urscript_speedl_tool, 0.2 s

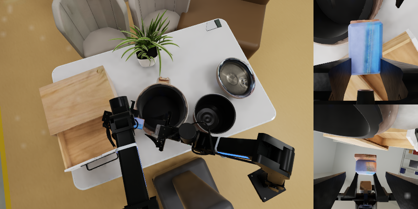R -32 778 128, -92 25 30, -25 20 -95, 71. L -113 773 149, -2 98 21, -25 20 -95, 36. Camera 1064, 0 96 28, 100 0 0

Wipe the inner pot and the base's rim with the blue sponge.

speedl(in_tool([0.001, 0.003, 0.000, 0.00, 0.00, 0.00]), a=5) # right
rq_move(38) # right
speedl(in_tool([-0.003, -0.001, -0.002, 0.00, 0.00, 0.00]), a=5) # left
rq_move(255) # left
